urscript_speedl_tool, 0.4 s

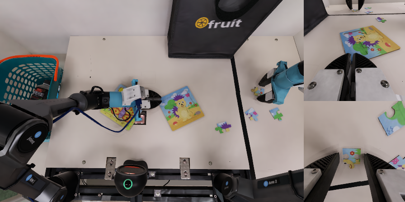R 459 568 207, 5 100 3, -28 4 -96, 52. L 21 565 168, 91 39 11, 11 2 -99, 4. Camera 585, -1 96 28, 100 1 0

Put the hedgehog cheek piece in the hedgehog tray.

speedl(in_tool([0.003, 0.002, -0.001, 0.00, 0.00, 0.00]), a=5) # right
rq_move(115) # right
speedl(in_tool([0.000, 0.000, 0.000, 0.00, 0.00, 0.00]), a=5) # left
rq_move(246) # left
